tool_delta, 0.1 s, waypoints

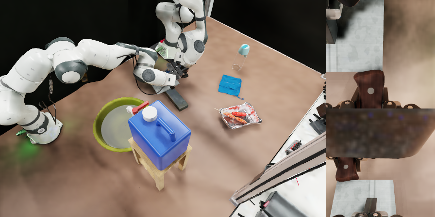R 62 946 870, 40 74 55, 52 31 -80, 1. L 104 956 956, -26 91 31, -52 -41 75, 28. Camera 1004, 0 82 57, 100 0 0

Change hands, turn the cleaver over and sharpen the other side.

R495501497499499499499 L500501497502502501472
